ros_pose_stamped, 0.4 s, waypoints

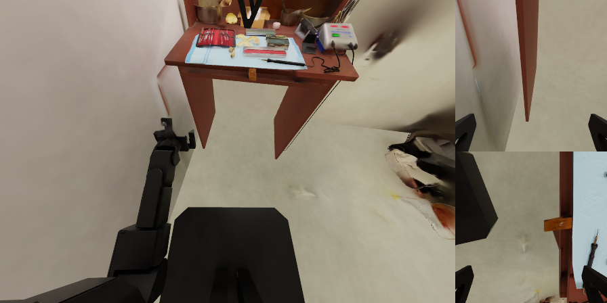R 644 -29 159, 0 0 -100, 97 -24 0, 99. L 559 222 -171, 94 -2 -34, -3 -100 -1, 100. Base. Camera 217 27 254, 50 -1 -87, 0 -100 1
right_pose: {position: {x: 0.6440, y: -0.0285, z: 0.1592}, orientation: {x: 0.787, y: 0.617, z: -0.001, w: 0.000}}
right_gripper: {position: 0.0990}
left_pose: {position: {x: 0.5587, y: 0.2223, z: -0.1711}, orientation: {x: 0.818, y: -0.016, z: 0.575, w: 0.003}}
left_gripper: {position: 0.0995}
base: {forward: 0.0000, left: 0.0000, turn_left: 0.000}

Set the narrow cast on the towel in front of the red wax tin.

right_pose: {position: {x: 0.6440, y: -0.0285, z: 0.1591}, orientation: {x: 0.787, y: 0.617, z: -0.001, w: -0.001}}
left_gripper: {position: 0.0994}
base: {forward: 0.0193, left: -0.0047, turn_left: 0.008}
